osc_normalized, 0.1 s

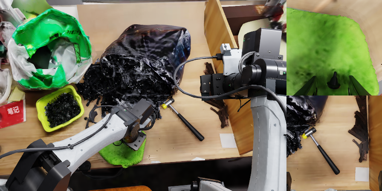R 278 -272 305, 46 -1 -89, -2 -100 0, 98. L 211 7 50, 1 -2 -100, -61 -79 1, 36. Camera 15 -33 774, 48 -3 -88, -8 -100 -2

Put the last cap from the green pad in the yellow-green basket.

[0.000, 0.000, 0.000, 0.000, 0.000, 0.000, -1.00, 0.001, -0.002, 0.000, -0.004, 0.004, 0.005, 0.26]
